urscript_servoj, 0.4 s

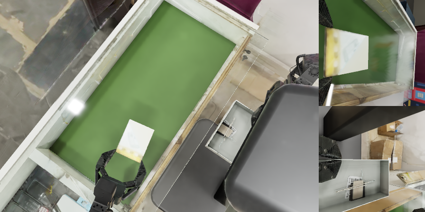R joints 80 -37 -21 -129 15 -22 51, 9 -188 24, 0 71 -70, 100 1 1, 2. L joints 14 50 -20 -109 13 3 -45, 299 109 0, 18 -83 -53, -98 -21 -1, 89. Camera 208 72 850, 12 -17 -98, -82 -57 0
servoj([1.4014, -0.6512, -0.3582, -2.2520, 0.2561, -0.3845, 0.8886]) # right
rq_move(251) # right
servoj([0.2499, 0.8770, -0.3472, -1.9102, 0.2225, 0.0527, -0.7879]) # left
rq_move(14) # left

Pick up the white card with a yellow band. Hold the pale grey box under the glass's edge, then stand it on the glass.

servoj([1.3548, -0.6941, -0.4129, -2.3469, 0.1561, -0.2473, 0.9651]) # right
rq_move(255) # right
servoj([0.2498, 0.8766, -0.3490, -1.9101, 0.2215, 0.0518, -0.7879]) # left
rq_move(124) # left
